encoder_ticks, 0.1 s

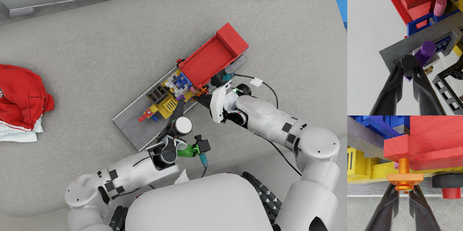R joints -56 -44 83 10 95 -1 9, 321 -93 79, 49 61 -62, 42 -79 -45, 9. L joints -53 19 -81 -6 37 -22 48, 300 -41 144, 81 -45 -38, -20 40 -89, 10. Camera 204 9 1023, 9 -3 -100, -22 -97 1
1412,1544,2990,2159,3127,2034,2151,9,1441,2260,1130,1977,2474,1797,2591,10

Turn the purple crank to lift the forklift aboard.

1412,1545,2990,2160,3127,2035,2151,0,1444,2263,1128,1974,2473,1796,2592,0
